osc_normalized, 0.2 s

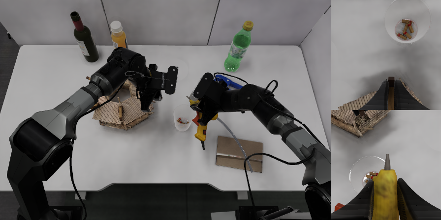R 334 -105 173, 32 52 -79, 87 -49 3, 23. L 361 17 163, 9 -28 -95, -98 16 -14, 6. Camera -5 -8 859, 42 0 -91, 1 -100 0

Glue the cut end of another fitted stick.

[0.000, 0.000, 0.000, 0.000, 0.000, 0.000, 1.00, 0.000, 0.000, 0.000, 0.000, 0.000, 0.000, 1.00]
